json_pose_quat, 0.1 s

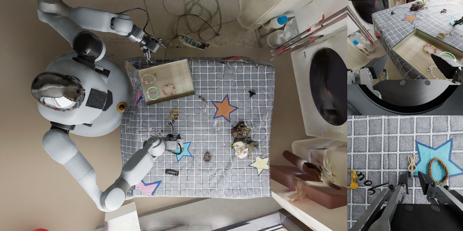R 532 -75 15, 40 15 -91, 34 -94 -1, 25. L 295 335 156, 79 -20 -59, -25 -97 -1, 98. Camera 365 46 1979, 5 1 -100, 94 33 5
{"right": {"position": [0.532, -0.075, 0.015], "rotation": [0.040, -0.961, -0.169, -0.214], "gripper": 0.025}, "left": {"position": [0.295, 0.335, 0.156], "rotation": [0.054, 0.884, -0.113, 0.451], "gripper": 0.098}}

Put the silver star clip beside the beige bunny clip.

{"right": {"position": [0.531, -0.081, 0.023]}, "left": {"position": [0.305, 0.331, 0.151], "rotation": [0.054, 0.886, -0.113, 0.447], "gripper": 0.058}}
